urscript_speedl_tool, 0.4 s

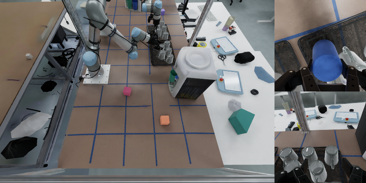R 222 801 942, 82 57 11, 8 8 -99, 77. L 197 906 1291, 0 100 1, 28 -1 96, 60. Camera 1004, -2 88 48, 100 2 0

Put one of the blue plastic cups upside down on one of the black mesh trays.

speedl(in_tool([-0.001, 0.008, 0.001, -0.03, 0.04, -0.05]), a=5) # right
rq_move(29) # right
speedl(in_tool([0.001, 0.000, 0.004, 0.00, 0.00, 0.00]), a=5) # left
rq_move(38) # left
